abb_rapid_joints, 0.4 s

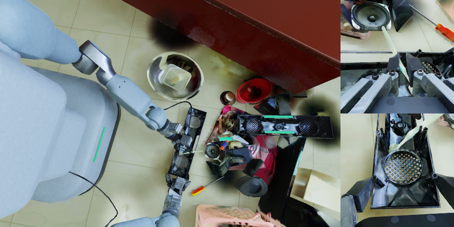R joints -42 72 -4 52 -12 7 -59, 432 -39 51, 5 70 -71, 100 -8 -1, 86. L joints 67 -73 -1 -78 -34 14 -4, 469 65 75, 70 -35 -62, -22 -93 28, 10. Camera 357 65 1002, -5 19 -98, 97 23 0
T_ROB_R: MoveAbsJ [-42.5,71.7,-3.8,51.7,-12.5,7.0,-58.5], vmax, fine, tool0;
T_ROB_R: g_MoveTo 85.9;
T_ROB_L: MoveAbsJ [66.9,-72.6,-1.1,-78.3,-34.2,13.8,-4.0], vmax, fine, tool0;
T_ROB_L: g_MoveTo 10.3;

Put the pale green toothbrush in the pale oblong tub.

T_ROB_R: g_MoveTo 70.0;
T_ROB_L: MoveAbsJ [51.6,-75.9,-1.2,-79.0,-67.1,43.6,-34.7], vmax, fine, tool0;
T_ROB_L: g_MoveTo 21.6;
